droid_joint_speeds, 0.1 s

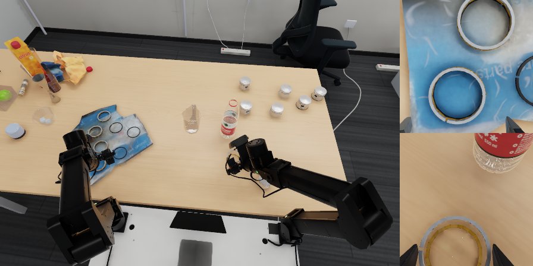R joints 37 71 27 2 3 -1, 265 -122 43, 58 39 -72, 56 -83 0, 57. L joints 31 54 32 -41 1 -1, 191 415 57, 36 22 -91, 52 -86 0, 72. Camera -158 1 867, 54 3 -84, 6 -100 1

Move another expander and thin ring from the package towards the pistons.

[-0.40, -0.07, 0.08, -0.11, -0.04, -0.09, 0.48, 0.00, 0.00, 0.00, 0.00, 0.00, 0.00, 0.18]
